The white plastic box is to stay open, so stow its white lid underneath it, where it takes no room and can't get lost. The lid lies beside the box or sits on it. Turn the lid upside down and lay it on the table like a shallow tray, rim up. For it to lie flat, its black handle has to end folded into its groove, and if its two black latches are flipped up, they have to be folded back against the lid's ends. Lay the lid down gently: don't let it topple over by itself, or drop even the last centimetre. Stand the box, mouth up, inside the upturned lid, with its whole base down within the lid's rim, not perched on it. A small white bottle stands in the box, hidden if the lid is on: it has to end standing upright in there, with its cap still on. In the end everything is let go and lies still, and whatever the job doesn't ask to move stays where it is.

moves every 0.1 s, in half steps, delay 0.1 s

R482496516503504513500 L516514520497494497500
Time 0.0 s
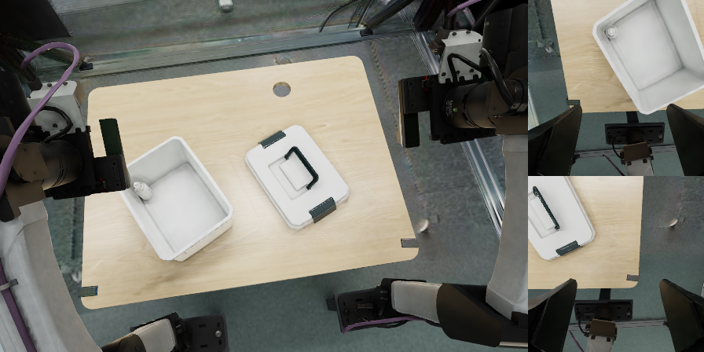C571 R567631317491587548598500517087 L434631296492588546599501515087

R465490535508510527500 L534530539493490494500
R462490539510510527500 L535534543491488494500
R452482548512512536492 L538542548489482493495
R443474552515512540492 L540544550491478496495
R446474545514510536495 L536536541492480498500
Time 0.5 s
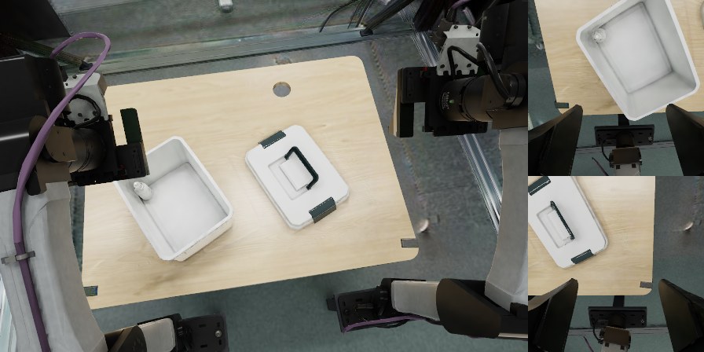C571 R563631321484585551599511512082 L440635303494591542599498517084

R441466550513508540495 L542540542492478498500
R435460551514508544500 L543542543494476499500
R440462546513506540500 L539538536494478501500
R436458545513506542500 L545542535494478501495
R432452546512506546500 L547544537496476501495
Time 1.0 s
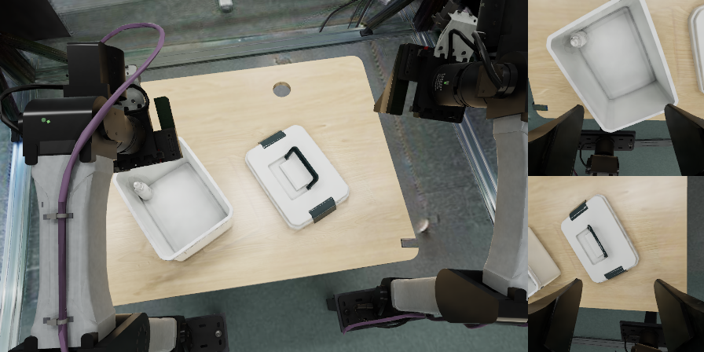C571 R555629329471578555595531505075 L450642310492592537597498525082

R439454541511504542500 L542538530496480501500
R437450543511502543492 L548542532495480503500
R433444542510502547492 L551544530497478503500
R438446537511500542495 L544540524497480503500
R437444535508498545495 L550544524499480504495
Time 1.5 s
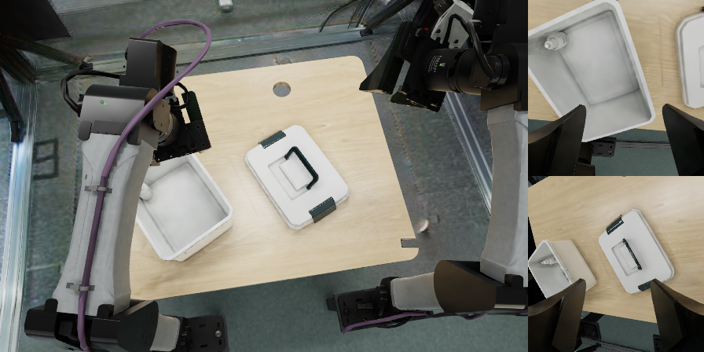C571 R547624335458569559586551501068 L461649315489593535595499532078

R433438534508498547495 L552546524499478506495
R442444530507496543500 L547542519499480506500
R438440527504494544495 L553546518499480506500
R436434526503494548500 L554548516501478506500
R444438522505494542500 L546542515501482506500
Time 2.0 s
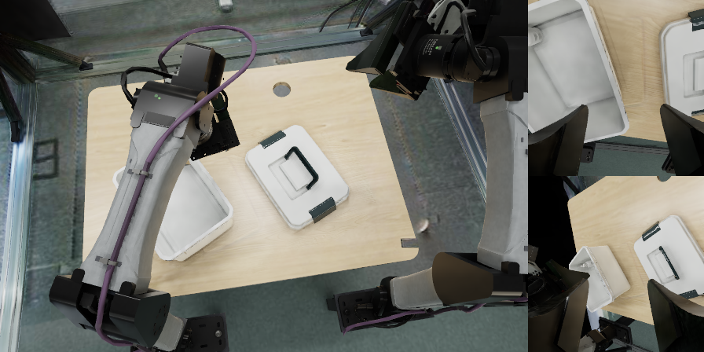C571 R539618341445558560572569499061 L472656319486593533592500539074

R442434519502492544500 L551546512502482509495
R441430517500490545500 L553548510502480509495
R445436514501488539500 L545542508502482509500
R444436510498486543491 L552548506504482507500
R445430506496484544491 L552550504506480508500
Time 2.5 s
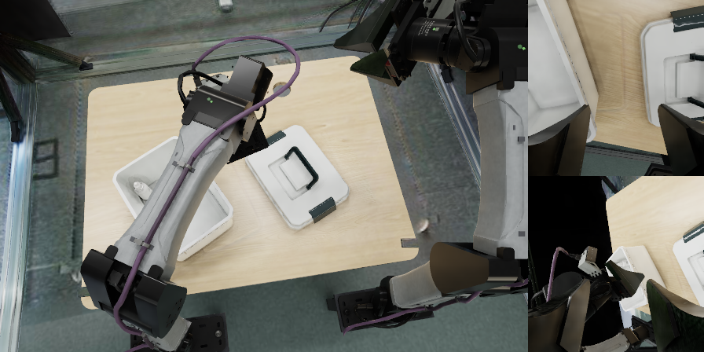C571 R531611344432546557555584497058 L485663321482592534590501544070

R452434503499486539494 L545544502504482509500
R452434501497482538495 L549544501506484508500
R454436496495482538495 L543544500506484508500
R456438496493480537500 L542540497508484508500
R464450494498484528500 L527532498504486509500
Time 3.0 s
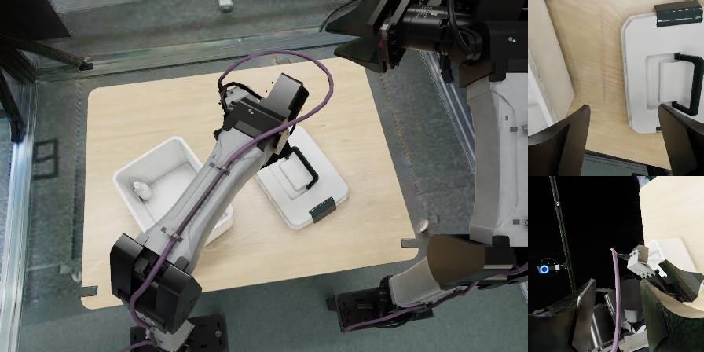C571 R525604346421534552536593494046 L496669320479591537587501550070

R471452491499484524495 L519532498504488509494
R474454490499484520495 L513530499504488509494
R474458490499484520500 L515526497504490507500
R475462492500486518500 L516528493502492509500
R478466491500486516500 L510528494500492508500
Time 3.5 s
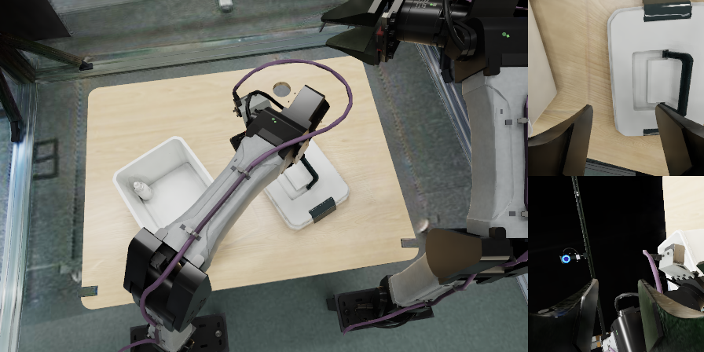C571 R522599346415526547525596491042 L502672320477589539585499553064

R479470491501486515500 L506528493500492510500
R479474491499486512500 L505526495500492510500
R481476494499488512500 L506526493502494511500
R481474492502488511500 L505524495500494508500
R483474492502490509500 L499520496500496508500
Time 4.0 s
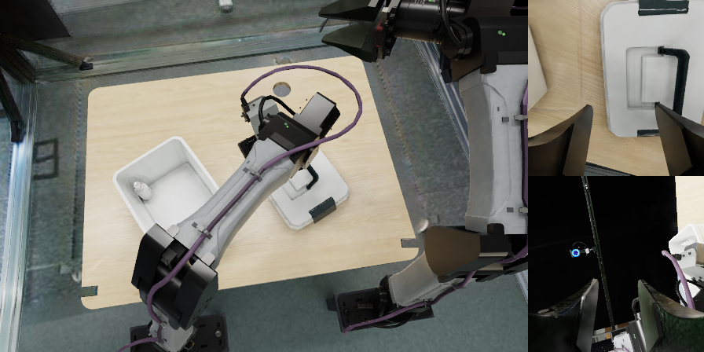C571 R521597346413523543520597489042 L506675320476588540584499555064

R486478491504490507500 L495518497500496508500
R485480493504490507500 L491516496498496510500
R487480493505492505500 L491516496498496510500
R487482493505492505500 L491514494498496510500
R489486493503494503500 L491514494498496510500
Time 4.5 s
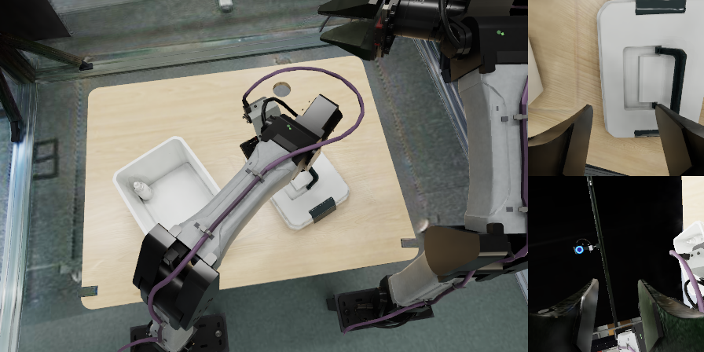C571 R520595345411520541518598489042 L506675320475588540583498555064

R495490497503496503500 L491512494498498508500
R499494498 L493508496499498506500
L493504496
L495504497
L495504495
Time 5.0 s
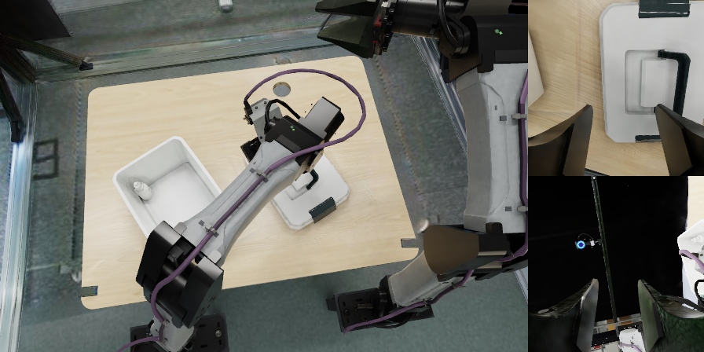C571 R519593344410518540516598492042 L506676320472587541582500557064

L497502495
L497502495
L499500496
hold
hold
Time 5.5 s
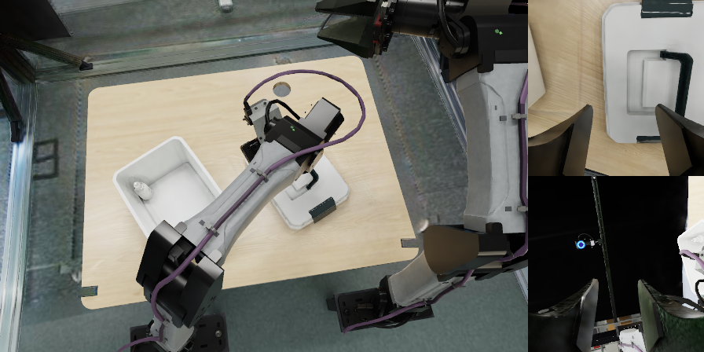C571 R519593344410518540516598492042 L505677320472587540582501557064

hold
hold
hold
L527504518500508500460
L552508534500516500460
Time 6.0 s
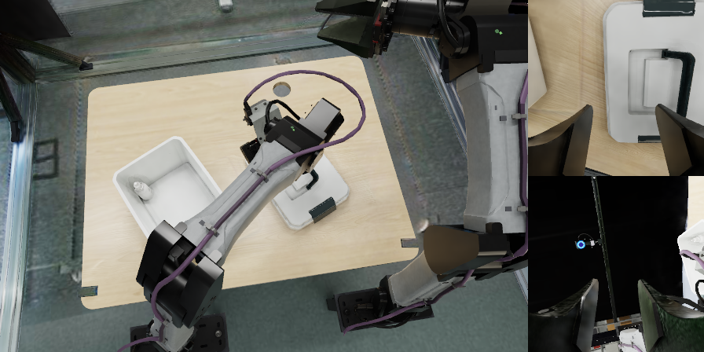C571 R519593344410518540516598492042 L505677319471587540582501557057

L572508552500524498460
L557496540500520498475
L557490540501522496482
L562488543501526496500
L577492551499530496500
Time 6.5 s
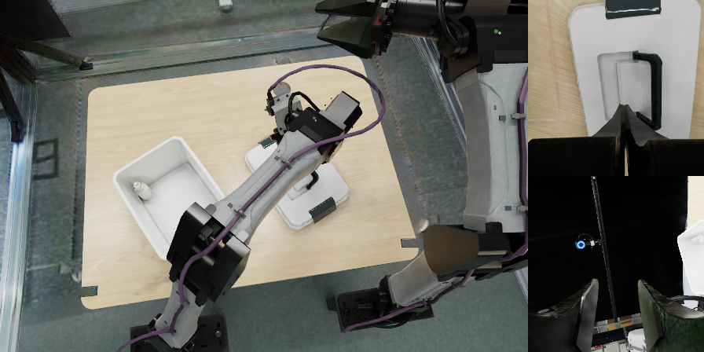C571 R519594345410518539516598491042 L515680327474587542587502550000

L558498532497526497500
L548518523494524499500
L543532518494522499500
L538544521499518496500
L530556513499514496500
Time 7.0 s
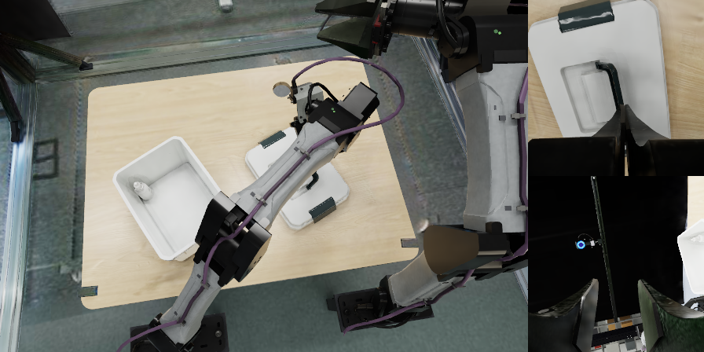C571 R519594345410518539516598491042 L525685333477587543592504540000

L517546506502510492500
L509536504504510491500
L500500500500500500500
L500500500500500500500
L511472513505500495500
